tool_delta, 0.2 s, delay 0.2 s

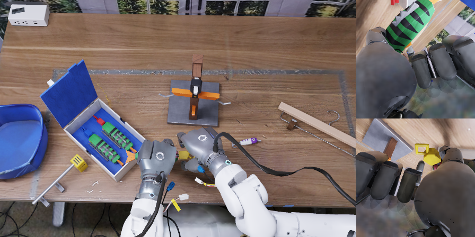R 18 1031 343, -10 99 9, 4 9 -99, 37, tips -74 -138 227, -72 -185 229, -35 -148 128, -15 -150 123, 1 -156 118. L -46 1034 336, -21 92 33, -5 -35 94, 47, tips -61 142 222, -61 201 222, -27 155 120, -5 155 118, 13 161 109. Camera 1195, 0 92 40, 100 0 0

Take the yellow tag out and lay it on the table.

R500502504499500500463t504492498i504509498 L500500500500500500453i500500500r500500500
